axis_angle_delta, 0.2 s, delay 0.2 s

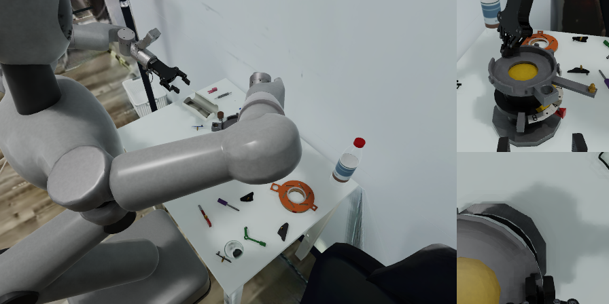R 528 -83 154, 25 28 -93, 75 -66 1, 6. L 398 173 248, 28 -91 -31, -96 -29 0, 50. Camera 21 -565 878, 39 49 -78, 78 -63 0

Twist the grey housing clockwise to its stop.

right position: 0.1 0.0 0.0; rotation: 0.62 0.78 0.05 0.5; gripper: 2.1
left position: 0.0 0.0 0.0; gripper: 5.0
